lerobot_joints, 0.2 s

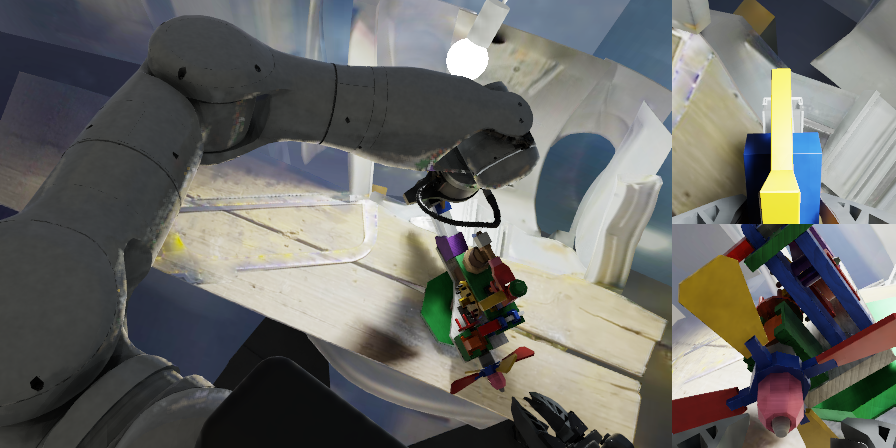R joints -79 -37 20 -61 79 -24 60, 260 -178 104, 33 91 -24, 69 -40 -60, 37. L joints 25 -66 3 -75 -159 -28 74, 441 94 154, 8 12 -99, 87 -49 1, 25. Camera 78 26 972, 27 19 -94, 59 -81 0
{"right_j1.pos": -79.0, "right_j2.pos": -37.1, "right_j3.pos": 19.6, "right_j4.pos": -61.2, "right_j5.pos": 79.4, "right_j6.pos": -24.0, "right_j7.pos": 60.1, "right_grip.pos": 46, "left_j1.pos": 24.7, "left_j2.pos": -66.2, "left_j3.pos": 3.2, "left_j4.pos": -75.2, "left_j5.pos": -158.9, "left_j6.pos": -28.1, "left_j7.pos": 74.0, "left_grip.pos": 31}

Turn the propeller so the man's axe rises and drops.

{"right_j1.pos": -78.9, "right_j2.pos": -31.5, "right_j3.pos": 19.2, "right_j4.pos": -71.9, "right_j5.pos": 68.7, "right_j6.pos": -31.7, "right_j7.pos": 45.4, "right_grip.pos": 26, "left_j1.pos": 24.7, "left_j2.pos": -66.2, "left_j3.pos": 3.2, "left_j4.pos": -75.2, "left_j5.pos": -158.9, "left_j6.pos": -28.1, "left_j7.pos": 74.0, "left_grip.pos": 0}
